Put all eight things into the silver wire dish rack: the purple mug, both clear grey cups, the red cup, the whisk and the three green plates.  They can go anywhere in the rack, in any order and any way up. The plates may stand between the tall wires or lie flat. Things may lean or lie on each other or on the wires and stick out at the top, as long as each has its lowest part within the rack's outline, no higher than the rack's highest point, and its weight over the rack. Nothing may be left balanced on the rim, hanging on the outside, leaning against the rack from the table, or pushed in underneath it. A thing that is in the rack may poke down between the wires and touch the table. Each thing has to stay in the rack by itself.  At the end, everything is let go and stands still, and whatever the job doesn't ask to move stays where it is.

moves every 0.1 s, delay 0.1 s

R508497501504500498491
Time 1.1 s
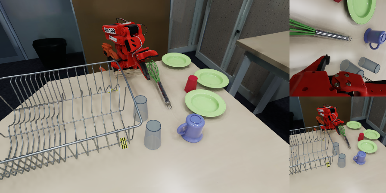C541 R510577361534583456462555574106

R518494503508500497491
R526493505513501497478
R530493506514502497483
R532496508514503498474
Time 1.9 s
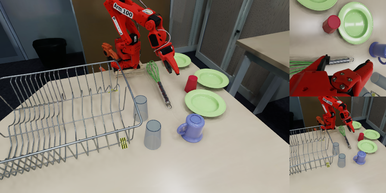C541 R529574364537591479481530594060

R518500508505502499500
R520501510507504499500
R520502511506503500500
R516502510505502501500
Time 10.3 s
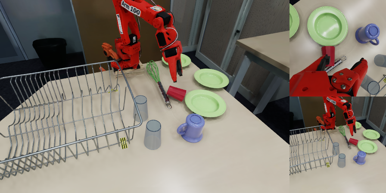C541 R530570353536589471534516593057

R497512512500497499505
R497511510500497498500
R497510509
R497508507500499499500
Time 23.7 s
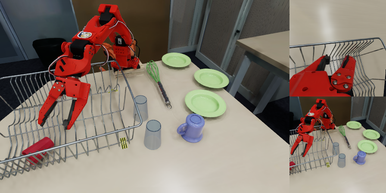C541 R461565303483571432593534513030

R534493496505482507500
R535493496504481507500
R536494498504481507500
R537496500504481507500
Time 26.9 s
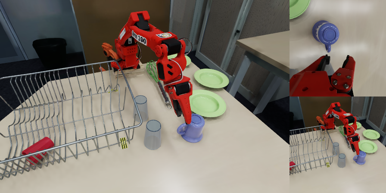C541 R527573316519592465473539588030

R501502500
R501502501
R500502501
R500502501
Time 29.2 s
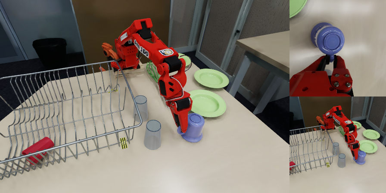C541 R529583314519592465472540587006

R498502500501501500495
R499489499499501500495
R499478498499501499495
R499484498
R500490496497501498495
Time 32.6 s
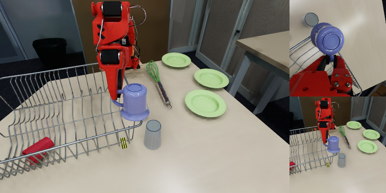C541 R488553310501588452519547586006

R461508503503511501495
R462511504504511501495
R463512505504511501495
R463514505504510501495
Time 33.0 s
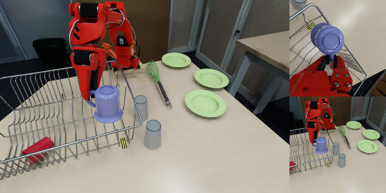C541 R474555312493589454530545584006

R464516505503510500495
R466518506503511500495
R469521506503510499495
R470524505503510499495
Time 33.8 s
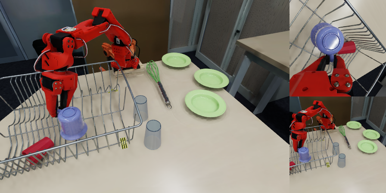C541 R452571315484592463549539578006

R487514503500506499495
R486515504500507499495
R489510503500506499495
R491510504500505499495
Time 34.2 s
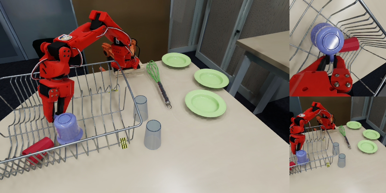C541 R449576315483592465552539576006

R492508503500504499495
R492507503500504499495
R492508503500504499495
R493506501499504500495
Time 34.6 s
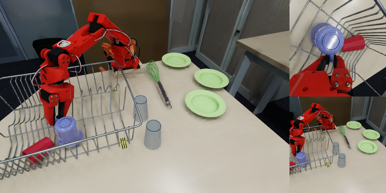C541 R448580316484593467555536575006

R494507502499504500495
R494505502499503500495
R495502503500503500515
R496501502500503500515
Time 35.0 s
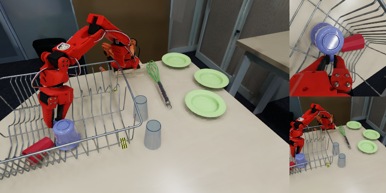C541 R446581316482592465555538574007

R496501502500503500513
R496501502
R496501502
R496501502
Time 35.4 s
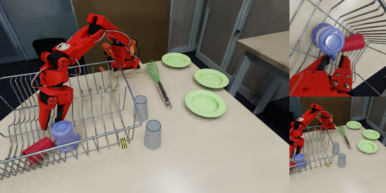C541 R446581316482592465556538574020

R496502503
R496502503
R496501502
R496501502
R496501502
R496501502
R496502503
R496502503
R496501502
R496501502
R496502503
R496501503
R497501503
R496501503
R496500502
R496501502
R501490502500500500500
R507478502500498500500
R518477503501493500500
R529483504503490500500
R536489505505487499511
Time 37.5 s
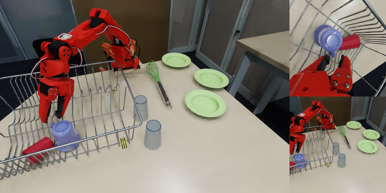C541 R450575317484592465553538576020

R535489504504487500511
R534491506504487499518
R533491508504488499512
R532490510504488499518
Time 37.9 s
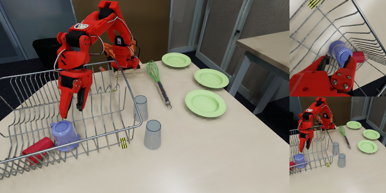C541 R464571318491594468538533586036

R532490510505488499513
R531489510505488499510
R531488511505487500500
R531487512505486500500
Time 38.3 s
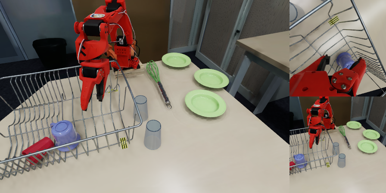C541 R477566322497596473523526594052

R530486512504486500500
R529487514504486501500
R530489516505484501500
R529497516504484501500
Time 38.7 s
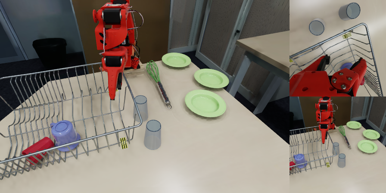C541 R490562328501598482503517598053

R527505517502484501500
R516505511501490501500
R512507509500492500500
R512511511501491501500
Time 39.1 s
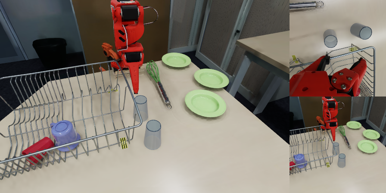C541 R499563333503599486486514598053

R512512512502490501500
R507506507500494500500
R505506506500496500500
R505507505500496500500
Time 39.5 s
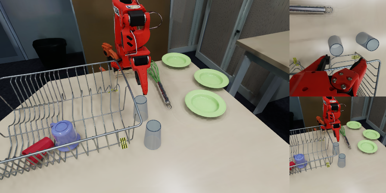C541 R502567337504599488475512596053

R505508505500496500500
R504506504499497500500
R503505504500497500500
R502502502
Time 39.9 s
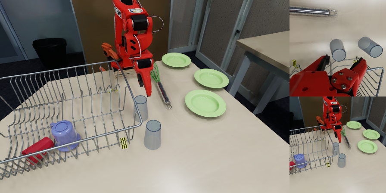C541 R504570339504599489471512595053

R501504502
R501506501
R500506502
R500503501
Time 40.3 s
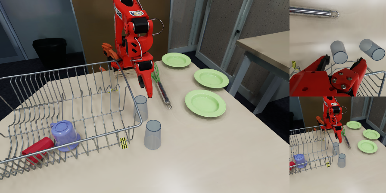C541 R504572340504599489469512595053

hold
hold
hold
R495507498501502500500
R489515498503505501500
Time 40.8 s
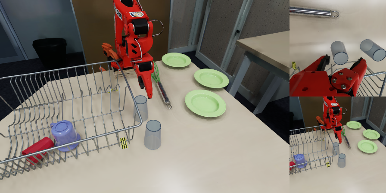C541 R505572339504599488469512594053

R488517498503506501500
R489517498503506501500
R491514498502505500500
R491513499501505500500
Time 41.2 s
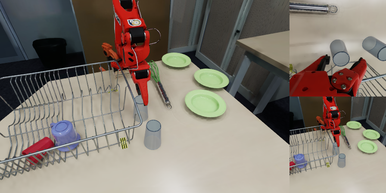C541 R502578338503599489474511596053

R494508498501503500488
R497503496502502501488
R498501496502501500460
R498500497501501500460
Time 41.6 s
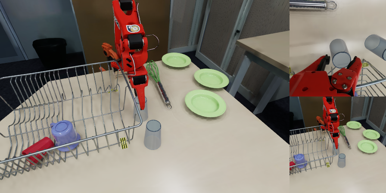C541 R501580337503599490476511596041

R497501501502502500463
R497501501501501500463
R497501501501501500464
R503495501500499500490
R508489501499496500490
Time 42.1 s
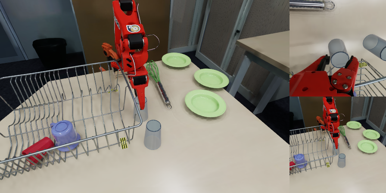C541 R501580337503599490476511596038

R508488502500496500490
R508486500498496500490
R503492500
R501496499
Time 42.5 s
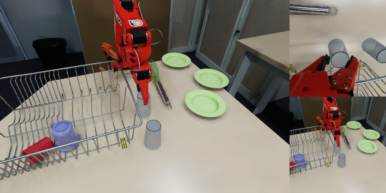C541 R503577338503600491472510595038

R500498500
hold
hold
hold
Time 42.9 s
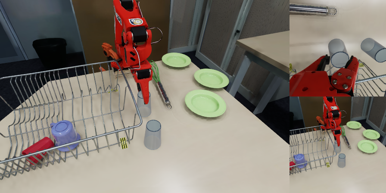C541 R504576338503599490471511595038

hold
R503491497498501499490
R506484493496501498490
R509475488493501497490
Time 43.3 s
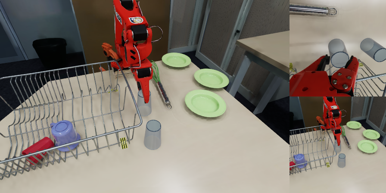C541 R504574337504599489471512595038

R510472486493502497490
R508464480490501496490
R506458475488501496490
R492466474490505497490
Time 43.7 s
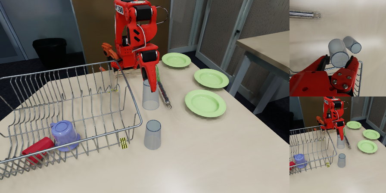C541 R508560330509596475472526592037

R478475473491509498490
R467489478495511500490
R464498484497513501490
R463508490502513501490
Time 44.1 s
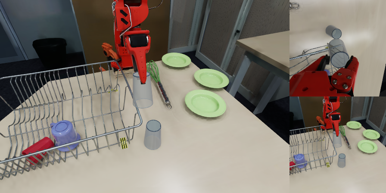C541 R500550321507593463482537591037

R463513492505513501490
R471523496508511501490
R478531501511509500490
R485536506513508499490
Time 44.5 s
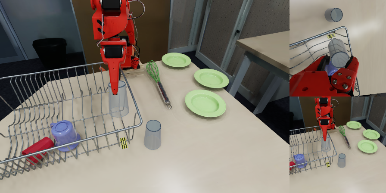C541 R489556319501595469495531595037

R490535508513507499490
R495523506509505499490
R496519505507505499490
R496520506507505499490
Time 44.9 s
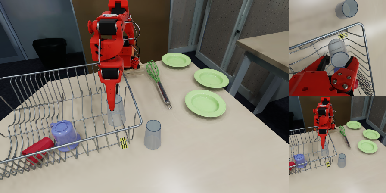C541 R487567322500599483499517599037

R495521507507504499490
R496515505505504500490
R496513504504504500490
R496512503503503500490
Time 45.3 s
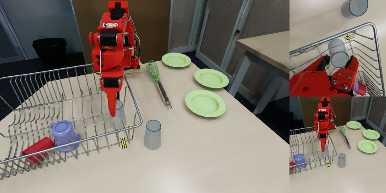C541 R487573324501600490501510600037

R496512503503503500490
R496511502503503500490
R496507502502503500490
R497507501502503500490
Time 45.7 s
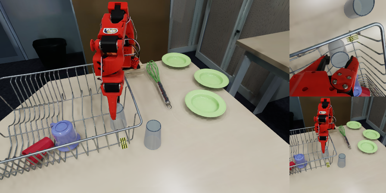C541 R486576325501600494502506600037

R497509501501503500490
R496509501501503500490
R496505502501503500514
R496503500501503500513
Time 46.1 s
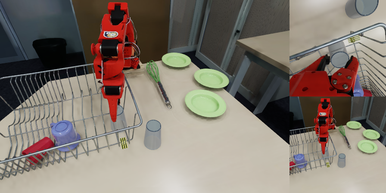C541 R486578325501600494502506600038

R496503500501503500512
R496503500501503500500
R496502501501503500500
R496502501501503500500
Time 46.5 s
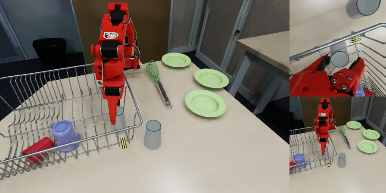C541 R486579325501600495502505600049

R496502500500503500500
R497503500
R497502501
R496501500500503500500
R496502499
R496502500
R496501500
R496501499
R496502500
R497501500
R496501500500503500500
R496502500
R497502500
R496502500
R499490501499502500500
R501477502497502500500
R508469507496504499500
R514468511495505499500
R520476499494506498500
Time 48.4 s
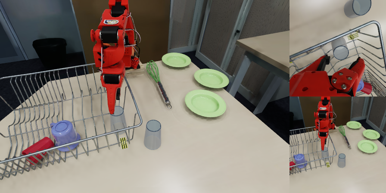C541 R488570327501600491506509599049

R521485485494508497500
R525494479494509496505
R528501481494510495505
R526511487496509495506
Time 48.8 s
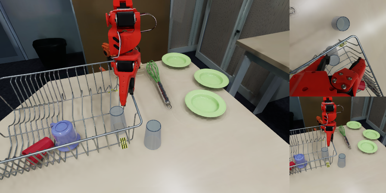C541 R497563321504598480519519596052

R521516490497507496500
R516517493498506496500
R509511497500504498500
R508509498500503498500
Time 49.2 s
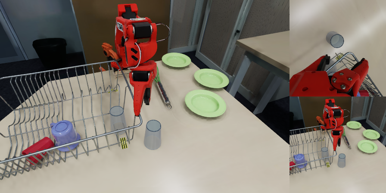C541 R505567317507596474528523593056

R510508497499504498500
R510507498499503498500
R508507498500503498500
R507506498499503498500
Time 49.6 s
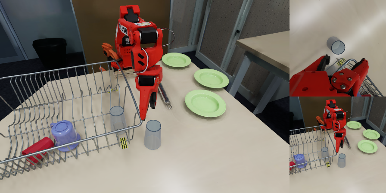C541 R508569317509596472532523592056

R504505499
R503505499
R503508499501502499500
R503510500
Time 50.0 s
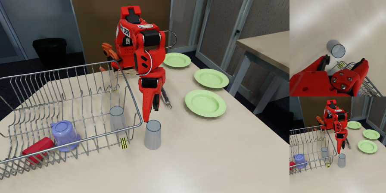C541 R510570316510595471534524591056

R502507500
R501505500
R500503500
R500503500
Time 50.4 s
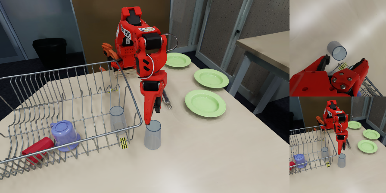C541 R511571316510595471534524591056

R500503501
R500503500
R500502500
R500502500
R500503500
R500503501
R500503501
R500502500
R500502500
R501509499
R501516498
R501521499
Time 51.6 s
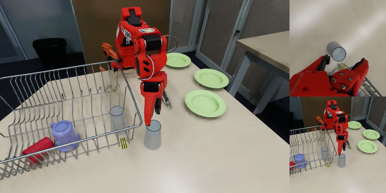C541 R511573315510595470534525591056

R501521500
R501519500
R501517500
R496511498501502500488
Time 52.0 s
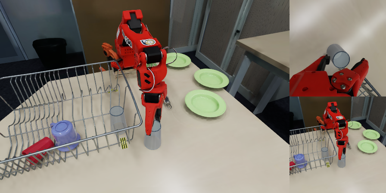C541 R511579314510595471534524591056

R492506496502504500488
R493503497502504500460
R496502498501502500460
R496503500501502500461
